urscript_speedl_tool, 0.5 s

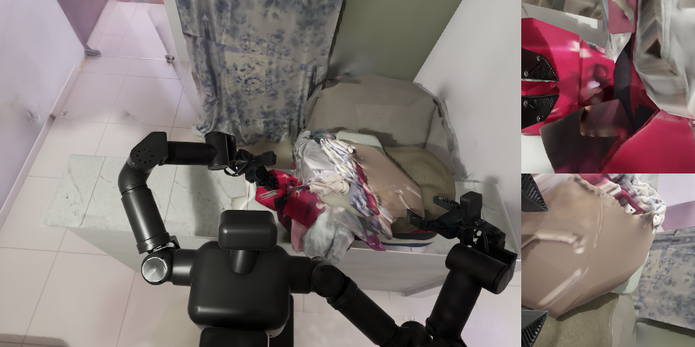R 536 940 410, -35 59 73, 90 1 43, 103. L 85 1164 582, 62 78 -7, -11 0 -99, 15. Camera 1240, 2 88 48, 100 -2 0

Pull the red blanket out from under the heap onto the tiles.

speedl(in_tool([0.000, 0.000, 0.000, 0.00, 0.00, 0.00]), a=5) # right
rq_move(0) # right
speedl(in_tool([-0.041, 0.000, -0.034, 0.00, 0.00, 0.00]), a=5) # left
rq_move(255) # left
